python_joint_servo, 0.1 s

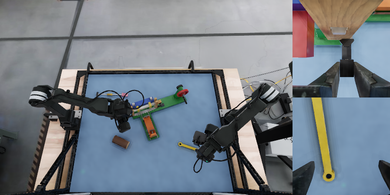R joints 41 83 48 -57 6 66, -132 -291 65, 9 5 -99, 91 -41 6, 79. L joints 0 89 49 -29 -9 -19, 22 136 66, 14 -36 -92, -94 -34 -1, 16. Camera -301 10 1031, 42 1 -91, 0 -100 -1
right.servo_j([0.723, 1.455, 0.836, -0.987, 0.098, 1.158])
right.gripper.move(0.079)
left.servo_j([-0.009, 1.558, 0.849, -0.505, -0.151, -0.325])
left.gripper.move(0.016)

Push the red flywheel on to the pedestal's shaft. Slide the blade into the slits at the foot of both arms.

right.servo_j([0.756, 1.471, 0.838, -0.967, 0.064, 1.156])
right.gripper.move(0.080)
left.gripper.move(0.000)
